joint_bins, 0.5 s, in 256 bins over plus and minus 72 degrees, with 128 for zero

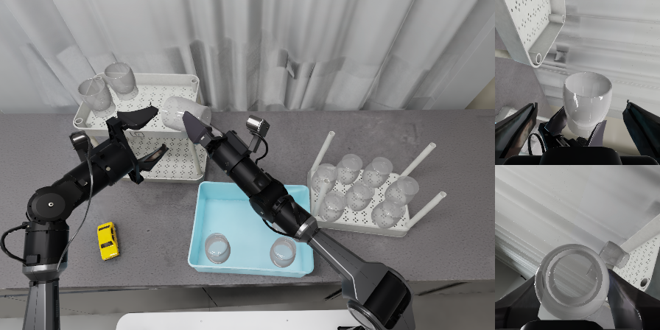R joints 46 99 -94 4 -16 58, 404 96 374, 71 67 21, 48 -24 -85, 63. L joints 5 74 -88 -57 48 -45, 376 169 376, 80 -57 -18, 21 0 98, 92. Camera 1 -8 852, 52 -1 -85, -2 -100 0

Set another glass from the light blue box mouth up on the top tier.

128 128 128 128 128 128 132 128 128 128 128 128 128 239
